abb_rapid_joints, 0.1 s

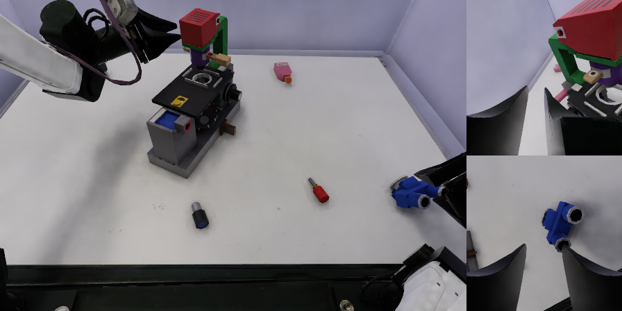R joints -58 27 24 -43 -31 14, 164 -390 105, 76 -24 -61, -61 -59 -53, 52. L joints -10 122 68 76 55 9, 499 81 210, 38 -90 21, -77 -44 -46, 23. Camera -85 -25 483, 64 -4 -76, -3 -100 3
T_ROB_R: MoveAbsJ [-58.0,26.8,24.3,-42.6,-31.1,14.4], vmax, fine, tool0;
T_ROB_R: g_MoveTo 51.6;
T_ROB_L: MoveAbsJ [-10.0,122.1,68.3,76.2,55.1,8.9], vmax, fine, tool0;
T_ROB_L: g_MoveTo 23.0;

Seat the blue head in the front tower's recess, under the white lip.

T_ROB_R: MoveAbsJ [-62.0,27.0,22.1,-45.5,-34.4,14.1], vmax, fine, tool0;
T_ROB_R: g_MoveTo 51.1;
T_ROB_L: g_MoveTo 23.7;
